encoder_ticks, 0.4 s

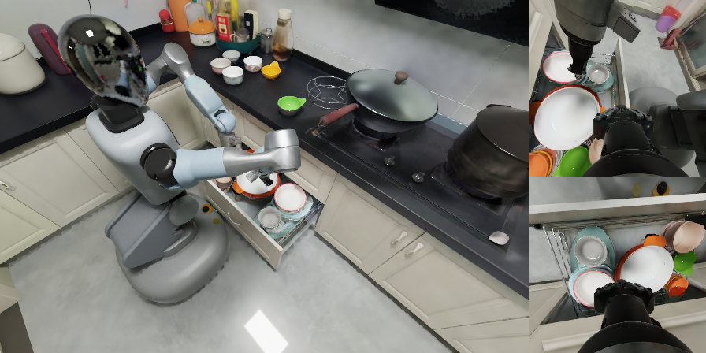R joints -130 -46 60 110 -30 4 -28, 421 -220 302, 24 10 -97, 8 99 12, 0. L joints 139 74 -86 -103 -86 34 19, 284 -107 369, -26 -38 -89, -96 9 25, 0. Camera -108 -725 1334, 43 43 -79, 72 -70 1
568,1520,2725,3304,1707,2088,1726,0,3635,2887,1074,876,1070,2434,2260,0

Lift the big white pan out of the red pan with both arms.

521,1498,2726,3275,1689,2055,1737,20,3649,2902,1140,861,1094,2371,2147,66
